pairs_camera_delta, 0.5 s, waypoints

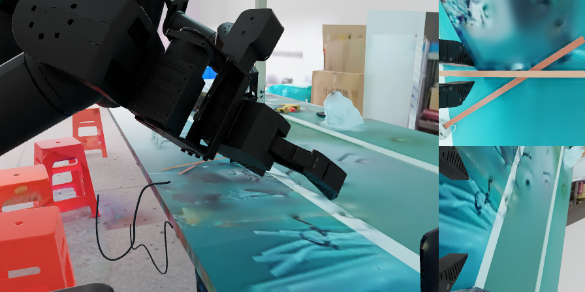R 114 51 530, 59 44 68, 67 20 -71, 108. L 37 28 1129, 3 86 51, -39 -46 80, 24. Camera 340, 0 -97 -26

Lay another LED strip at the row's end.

L: position x=+0 y=+0 z=+0 rotation rx=-0.1 ry=-0.1 rz=+0.1 grip=-24
